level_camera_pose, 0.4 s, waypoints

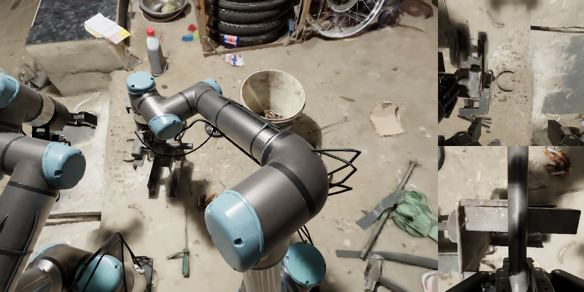R -259 790 534, -14 99 1, -3 0 -100, 25. L -416 593 470, -4 90 44, -100 -1 -6, 88. Camera 1004, -1 83 56, 100 2 0
R435698384486599501497500400025 L396648367496590544400499494088

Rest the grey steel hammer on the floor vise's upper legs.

R435698384486599501497500400046
